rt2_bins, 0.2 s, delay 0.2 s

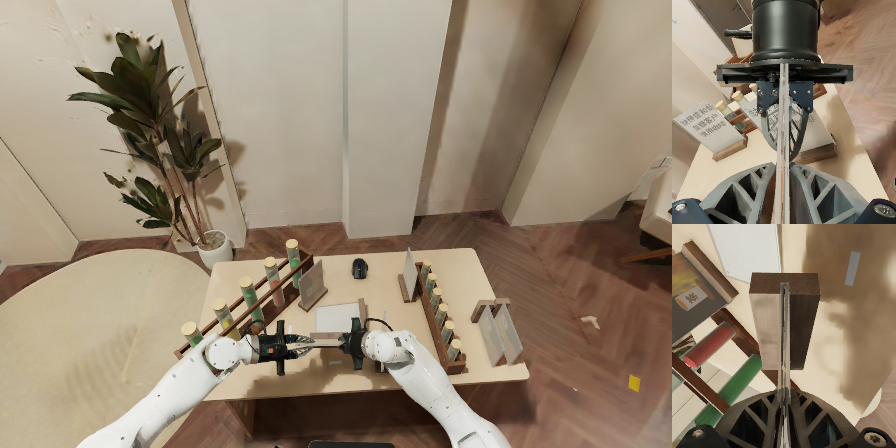R 462 33 196, 39 60 -70, -86 -4 -51, 6. L 420 119 260, 28 -87 -40, -86 -4 -51, 6. Camera -59 8 1243, 71 3 -71, 3 -100 -2

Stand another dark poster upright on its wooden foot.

0 116 149 115 140 160 121 255 128 146 120 140 159 121 255
